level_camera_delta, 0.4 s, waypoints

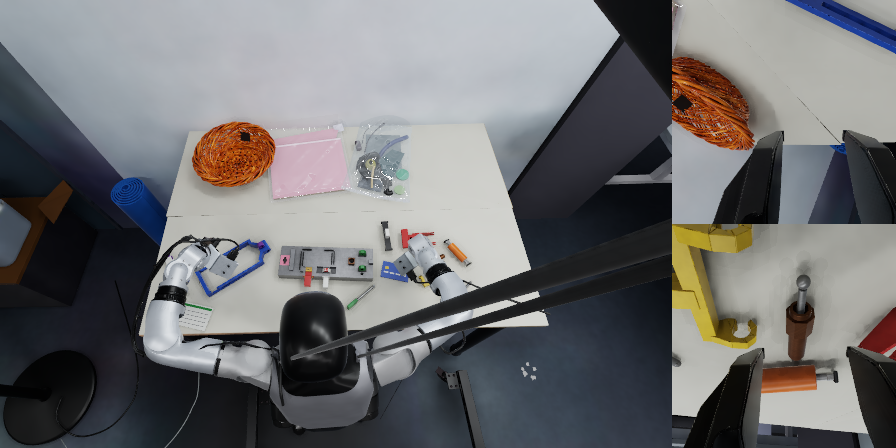R 265 989 431, 36 91 19, -46 0 89, 40. L -357 873 423, -9 82 57, -59 42 -69, 28. Camera 1046, -1 87 49, 100 2 0

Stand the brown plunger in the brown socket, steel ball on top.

R505494505503502496500 L500500500500500500499
